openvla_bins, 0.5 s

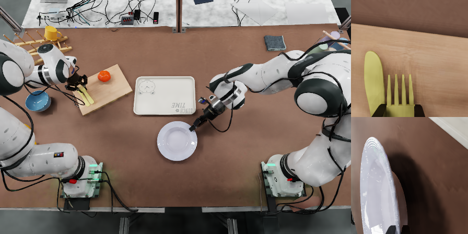R 93 67 1036, -69 64 33, 44 2 90, 8. L -575 -172 1144, 1 37 93, 80 -56 22, 29. Camera 1040, -1 -36 -93

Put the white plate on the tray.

114 80 105 117 122 163 0 179 139 109 129 141 163 1
